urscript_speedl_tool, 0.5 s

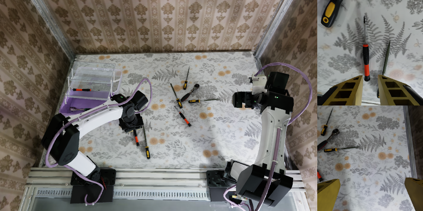R 341 728 424, 2 82 57, 100 -1 -2, 93. L -155 878 365, 3 100 2, 96 -3 28, 19. Camera 954, -4 87 49, 100 5 0

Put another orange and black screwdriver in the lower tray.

speedl(in_tool([0.000, 0.000, 0.000, 0.00, 0.00, 0.00]), a=5) # right
rq_move(0) # right
speedl(in_tool([-0.001, 0.000, 0.002, 0.00, 0.00, 0.00]), a=5) # left
rq_move(205) # left
